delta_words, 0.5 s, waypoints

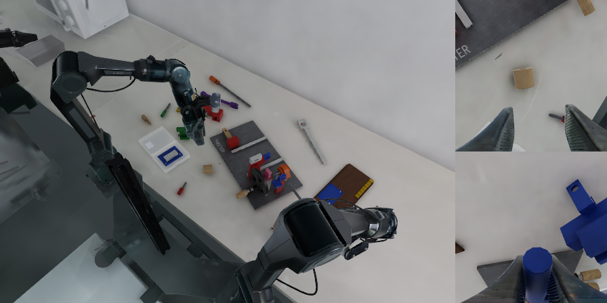R 250 808 337, -36 86 37, -87 -17 -46, 17. L -85 738 588, 24 93 -26, -2 -27 -96, 41. Camera 907, 0 81 58, 100 0 0

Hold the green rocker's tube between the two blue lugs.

R left 3 down 2 near 4 tipleft 1 close 17 L left 31 down 45 away 11 tipaway 15 cw 19 tipleft 10 open 1
